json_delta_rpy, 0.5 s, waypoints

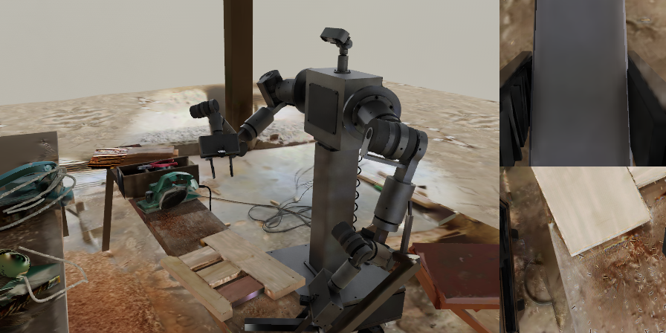R 462 -23 278, 4 50 -86, 100 -9 0, 69. L 436 659 39, 53 -22 -82, -37 -93 1, 31. Camera 939 1617 935, -32 -88 -34, -94 34 0

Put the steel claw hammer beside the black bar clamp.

{"right": {"position": {"x": -0.3, "y": 0.2, "z": 0.1}, "grip": 0.70}, "left": {"position": {"x": -0.8, "y": -0.9, "z": -8.3}, "rotation": {"roll": 0.0, "pitch": 0.1, "yaw": -0.1}, "grip": 0.00}}
